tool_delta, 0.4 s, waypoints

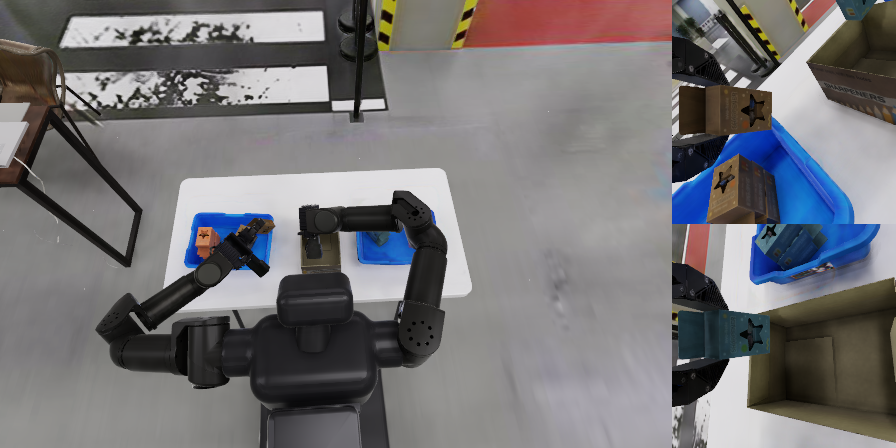R -33 1206 666, 17 83 53, -98 17 5, 50. L -279 1216 629, 15 65 75, -71 60 -38, 50. Camera 1397, 1 89 47, 100 -1 0

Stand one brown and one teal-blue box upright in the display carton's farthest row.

R499506502505502483495 L501494500499501514495
